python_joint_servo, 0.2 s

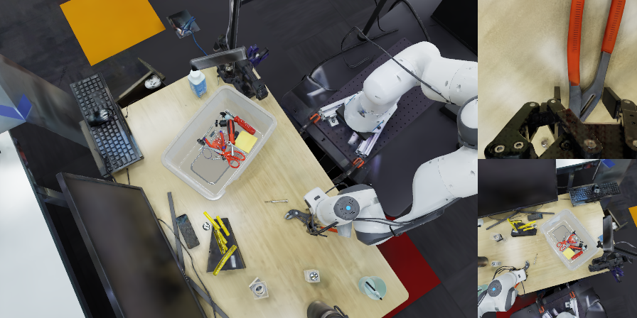R joints 85 45 -52 -137 69 152 28, 436 158 11, 7 -10 -99, 79 61 0, 56. Camera 719 84 1252, -18 -22 -96, -77 64 0
arm.servo_j([1.492, 0.780, -0.906, -2.391, 1.201, 2.646, 0.486])
arm.gripper.move(0.056)

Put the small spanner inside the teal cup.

arm.servo_j([1.500, 0.775, -0.913, -2.395, 1.197, 2.644, 0.492])
